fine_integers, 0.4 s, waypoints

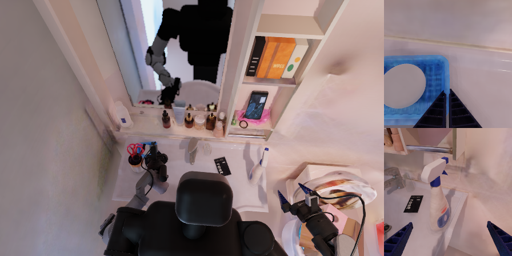R 241 -414 235, 88 38 -29, 39 -92 -1, 103. L 479 238 18, 85 16 -50, 19 -98 0, 6. Camera -112 0 1238, 53 3 -85, 8 -100 1
24140,-41417,23517,-22939,-4562,-17043,10340,47916,23767,1787,-26293,-2507,-15225,584

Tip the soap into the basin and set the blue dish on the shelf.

24140,-41417,23517,-22939,-4562,-17043,10340,48005,22488,3548,-26293,-2502,-15226,0
